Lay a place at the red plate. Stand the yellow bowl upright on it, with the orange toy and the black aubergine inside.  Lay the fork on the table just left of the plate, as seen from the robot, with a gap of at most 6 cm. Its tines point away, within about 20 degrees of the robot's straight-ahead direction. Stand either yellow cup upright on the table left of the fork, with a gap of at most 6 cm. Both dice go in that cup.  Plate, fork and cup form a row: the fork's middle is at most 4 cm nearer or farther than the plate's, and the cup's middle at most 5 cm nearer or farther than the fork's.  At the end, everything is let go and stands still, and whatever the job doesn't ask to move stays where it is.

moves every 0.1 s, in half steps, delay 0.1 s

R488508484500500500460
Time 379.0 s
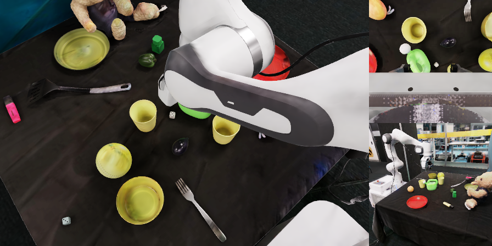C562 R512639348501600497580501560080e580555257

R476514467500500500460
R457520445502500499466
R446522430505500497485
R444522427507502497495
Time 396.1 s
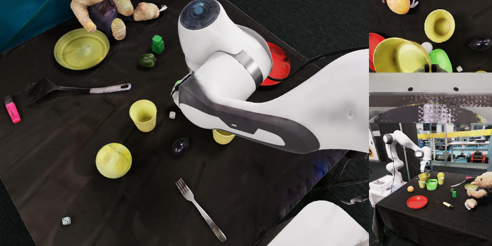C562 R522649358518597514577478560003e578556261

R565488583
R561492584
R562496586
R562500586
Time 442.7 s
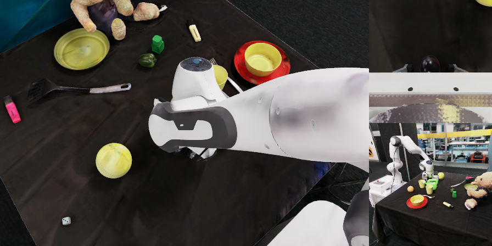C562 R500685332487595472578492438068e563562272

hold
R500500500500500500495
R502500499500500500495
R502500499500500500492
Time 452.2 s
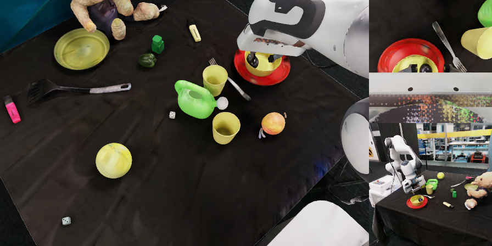C562 R562666394477597498597523506052e576566287

R520484387498522481500
R520484387498522481528
R520484385500524480528
R520486391501522482514
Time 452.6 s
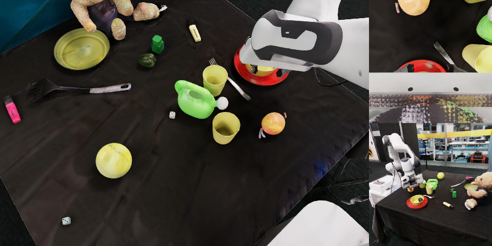C562 R564665380485599498599515495072e580560276

R520488390501524482500
R519492388501524484500
R517494393501522484500
R513500404504518485500
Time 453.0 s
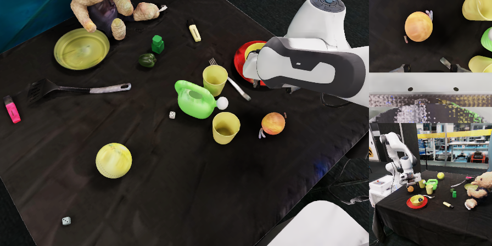C562 R566664366492600498598508483079e585557265

R510502416503514488500
R511504429504512489500
R513504441504510489500
R516502453504508489500
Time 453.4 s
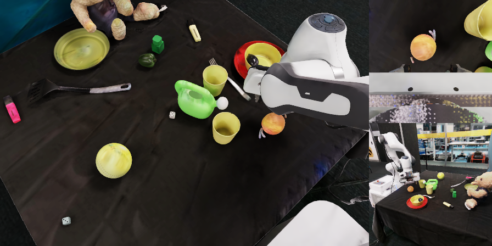C562 R566666355495600497597504476079e589555257

R515498465505506491500
R514500474505504491500
R515504480506504493500
R514508483506504493500
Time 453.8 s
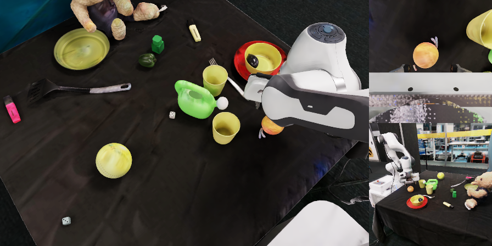C562 R567668351497600497597503474079e590555254

R514510483506502493500
R512510483503502492500
R512506488503502492500
R511500490503502492500
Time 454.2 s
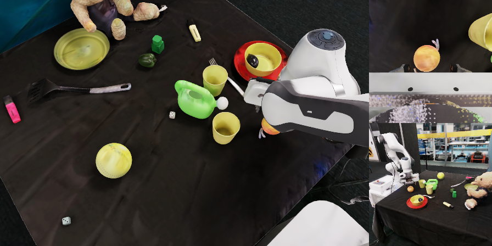C562 R567670350496600498596503474079e590555254

R511498495503502492500
R511496495503502492500
R511496495503502492500
R511496495503502492500
R511496495504502494500
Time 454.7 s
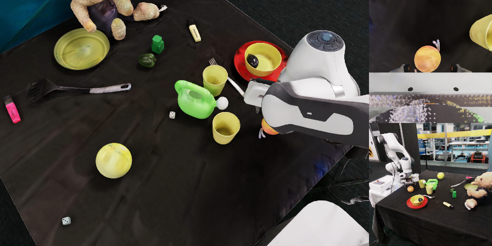C562 R567670350498600498596502473079e590555254

R506496495
R504496494
R502496495
R500496496
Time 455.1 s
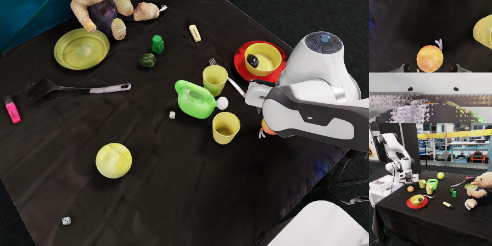C562 R568670349500600499596500473079e590555253

hold
hold
hold
hold
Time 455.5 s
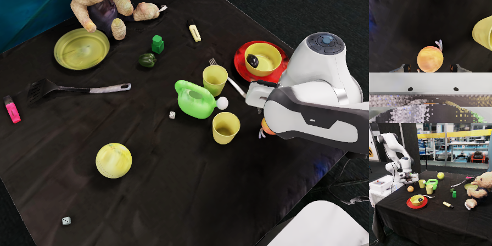C562 R568669349500600500596500473079e591555252

hold
R501518502
R501534502
R501532502
R502542504
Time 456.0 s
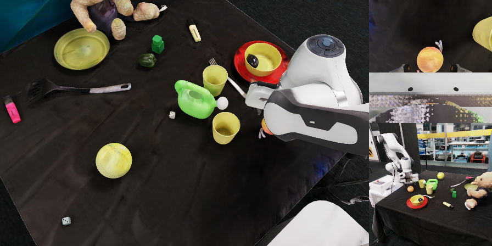C562 R568671348499600501596501473079e591555252

R502544508
R501546513
R501542513
R501540513
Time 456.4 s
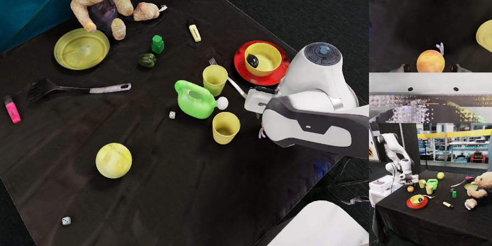C562 R568674347500600501596501473079e590555254

R501536511
R501536511
R499534512
R498534510
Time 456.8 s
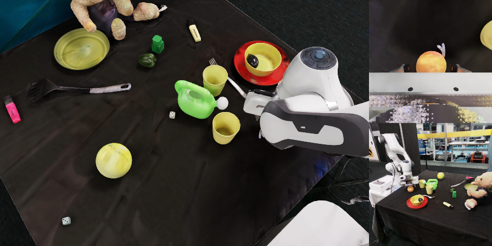C562 R569678348501600501596500473079e588555257

R498530510
R498524510
R498520510
R498516510
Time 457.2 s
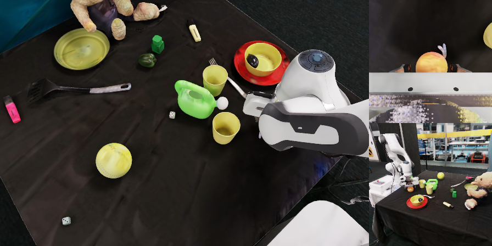C562 R569680348501600501596499473079e587555259

R498516510
R498516510
R498514510
R498510510
R496504511
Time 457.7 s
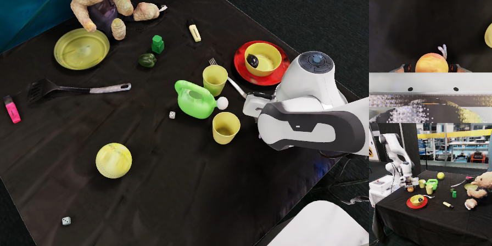C562 R569681348500600500596500472079e587556260

R495500509
R496496506
R496496502
hold
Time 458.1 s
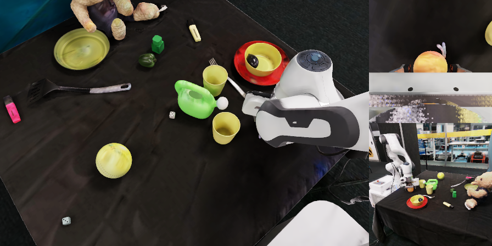C562 R568682349500600500596500473079e586556262

hold
R501498497
R501498497
R500498496
R501498497
hold
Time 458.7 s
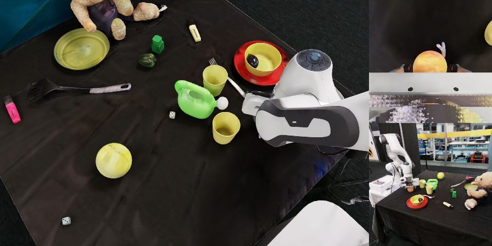C562 R568682349500600500596500473079e586556262

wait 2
R499498498500500500495
R499498498500500500495
R499498498500500500492
R500498500500500500492
